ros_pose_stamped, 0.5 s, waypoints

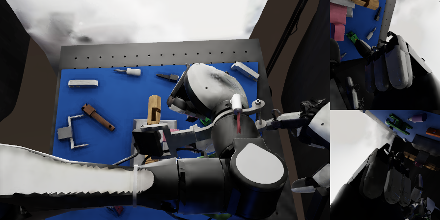R 389 -211 80, -21 88 -43, -90 -34 -25, 97, tips 41 137 67, 44 10 77, 27 75 4, 40 74 -11, 54 71 -26. L 414 -31 146, 2 -13 -99, 99 -10 3, 28, tips 30 -102 72, 28 -50 74, 13 -73 13, 26 -76 -3, 41 -77 -15. Camera 174 17 684, 46 -1 -89, -2 -100 0
right_pose: {position: {x: 0.3887, y: -0.2112, z: 0.0795}, orientation: {x: -0.732, y: 0.424, z: 0.369, w: 0.386}}
right_gripper: {position: 0.0970}
right_thumb: {thumb_x: 0.0408, thumb_y: 0.1371, thumb_z: 0.0670}
right_index: {index_x: 0.0441, index_y: 0.0103, index_z: 0.0765}
right_middle: {middle_x: 0.0272, middle_y: 0.0747, middle_z: 0.0036}
right_ring: {ring_x: 0.0403, ring_y: 0.0744, ring_z: -0.0108}
right_little: {little_x: 0.0539, little_y: 0.0711, little_z: -0.0257}
left_pose: {position: {x: 0.4141, y: -0.0314, z: 0.1459}, orientation: {x: 0.740, y: 0.670, z: -0.037, w: 0.057}}
left_gripper: {position: 0.0282}
left_thumb: {thumb_x: 0.0296, thumb_y: -0.1024, thumb_z: 0.0715}
left_index: {index_x: 0.0283, index_y: -0.0504, index_z: 0.0740}
left_middle: {middle_x: 0.0132, middle_y: -0.0730, middle_z: 0.0134}
left_ring: {ring_x: 0.0263, ring_y: -0.0761, ring_z: -0.0026}
left_little: {little_x: 0.0414, little_y: -0.0768, little_z: -0.0146}

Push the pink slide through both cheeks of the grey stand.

right_pose: {position: {x: 0.3885, y: -0.2113, z: 0.0794}, orientation: {x: -0.732, y: 0.424, z: 0.369, w: 0.386}}
left_pose: {position: {x: 0.4146, y: -0.0295, z: 0.1296}, orientation: {x: 0.742, y: 0.665, z: -0.060, w: 0.061}}
left_gripper: {position: 0.0344}
left_index: {index_x: 0.0282, index_y: -0.0512, index_z: 0.0737}
